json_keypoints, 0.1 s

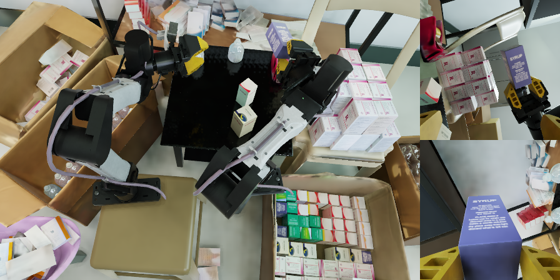R 270 -285 589, 97 15 -21, -24 24 -94, 42. L 314 -60 550, 26 -96 -6, -23 -12 97, 81. Camera -245 -14 1202, 41 -7 -91, -9 -100 3
{"right": {"points": [153.8, -303.2, 614.1, 277.3, -292.9, 618.2, 262.2, -277.9, 559.5]}, "left": {"points": [282.5, 56.0, 556.6, 302.2, -65.7, 598.2, 325.0, -53.7, 500.9]}}

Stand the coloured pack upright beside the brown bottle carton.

{"right": {"points": [177.6, -287.1, 592.6, 294.6, -249.8, 602.9, 283.2, -241.0, 549.0]}, "left": {"points": [292.5, 74.6, 556.2, 312.1, -45.9, 601.8, 322.8, -39.4, 500.9]}}
